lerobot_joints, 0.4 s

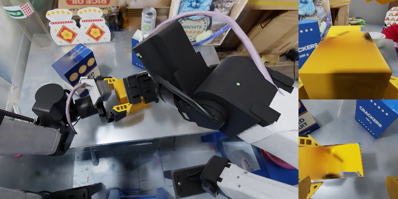R joints 39 66 59 -47 17 22, 261 -74 207, 62 15 -77, 21 -98 -2, 86. L joints -18 102 19 75 55 6, 273 -2 122, 29 -95 -8, -96 -29 -1, 70. Camera 59 -8 551, 40 -15 -91, -16 -98 9
{"right_j1.pos": 39.3, "right_j2.pos": 65.8, "right_j3.pos": 59.3, "right_j4.pos": -47.4, "right_j5.pos": 16.6, "right_j6.pos": 22.3, "right_grip.pos": 92, "left_j1.pos": -18.3, "left_j2.pos": 101.8, "left_j3.pos": 18.7, "left_j4.pos": 75.4, "left_j5.pos": 55.2, "left_j6.pos": 6.2, "left_grip.pos": 74}

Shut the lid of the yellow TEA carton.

{"right_j1.pos": 24.1, "right_j2.pos": 63.8, "right_j3.pos": 69.7, "right_j4.pos": -58.0, "right_j5.pos": 7.9, "right_j6.pos": 13.1, "right_grip.pos": 100, "left_j1.pos": -18.2, "left_j2.pos": 103.1, "left_j3.pos": 18.5, "left_j4.pos": 75.5, "left_j5.pos": 55.9, "left_j6.pos": 6.0, "left_grip.pos": 97}
